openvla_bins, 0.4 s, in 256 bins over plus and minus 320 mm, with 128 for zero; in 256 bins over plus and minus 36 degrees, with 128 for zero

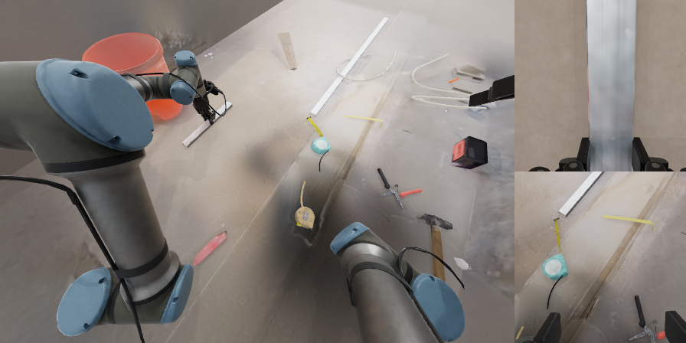R 459 -135 286, 5 -8 100, 100 3 -5, 87. L -269 -281 825, 0 43 90, 82 52 -25, 37. Camera 650, -1 -43 -90

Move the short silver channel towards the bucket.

128 128 128 128 128 128 255 128 128 129 128 128 128 0
